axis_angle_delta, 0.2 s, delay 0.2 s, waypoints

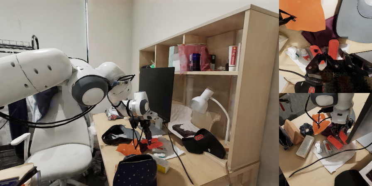R 762 203 16, 19 -7 -98, 35 94 0, 53. Camera 226 -487 469, 55 83 -14, 84 -55 2

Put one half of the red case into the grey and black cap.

position: 0.0 0.0 0.0; rotation: 0.09 -0.35 0.93 0.3; gripper: 1.3
